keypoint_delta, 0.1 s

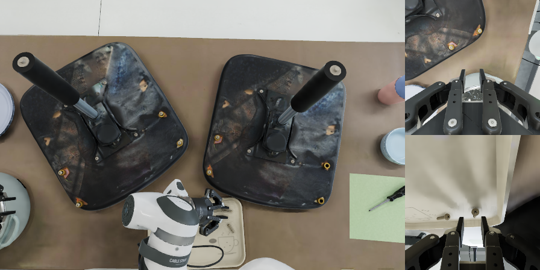R 81 845 -116, 70 70 -11, 16 0 99, 27. L -425 601 -68, 1 100 0, 6 0 -100, 26. Camera 874, 1 99 15, 100 -1 0

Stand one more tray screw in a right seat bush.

R497512504500500503500500494 L500500500500500505501500496
